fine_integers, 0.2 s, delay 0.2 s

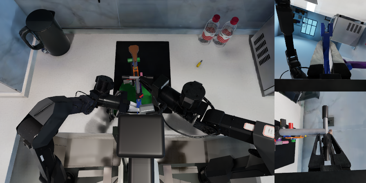R 307 -45 366, 67 71 -19, 28 0 96, 8. L 261 -23 164, -16 -93 -32, 96 -7 -28, 6. Camera 74 -20 929, 32 0 -95, -4 -100 -1
30713,-4463,36634,10094,19442,17312,830,26084,-2269,16398,14196,16117,-13135,609

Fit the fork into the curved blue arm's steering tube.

30726,-4273,36343,10041,19561,17177,0,26070,-2262,16383,14196,16120,-13136,0
